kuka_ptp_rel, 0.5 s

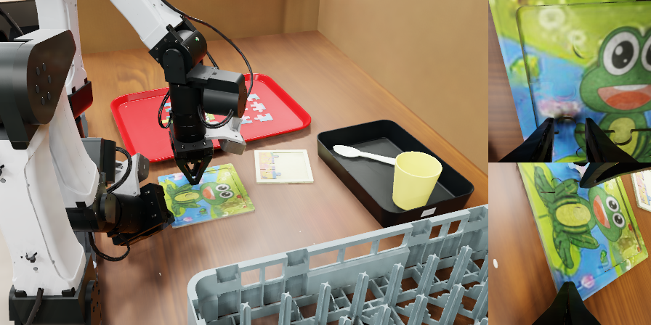R joints 74 88 11 32 31 -21, 155 0 18, 64 45 -62, 76 -31 57, 0. L joints -32 96 50 -43 0 -32, 219 105 20, 0 -1 -100, -2 -100 1, 24. Camera 101 -631 570, 23 78 -58, 96 -28 0

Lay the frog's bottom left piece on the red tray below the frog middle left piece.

R: PTP_REL {A1 -0.06, A2 0.21, A3 -0.25, A4 0.80, A5 -0.11, A6 -0.14}
L: PTP_REL {A1 0.08, A2 0.21, A3 0.31, A4 -0.18, A5 -0.03, A6 -0.26}
L: GRIP(24.1)
